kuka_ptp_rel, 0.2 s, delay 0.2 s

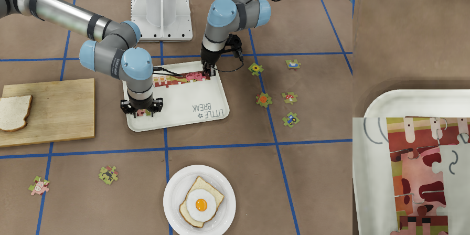R joints 31 -46 80 -85 110 -113, 470 -86 17, 0 0 -100, -1 100 0, 60. L joints -20 -114 -104 -96 -103 -174, 303 163 17, 0 0 -100, 99 11 0, 0. Camera 852 -40 828, -41 8 -91, 8 100 5

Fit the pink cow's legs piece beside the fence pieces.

R: PTP_REL {A1 0.03, A2 -0.03, A3 0.13, A4 -0.10, A5 0.01, A6 -0.02}
R: GRIP(53.8)
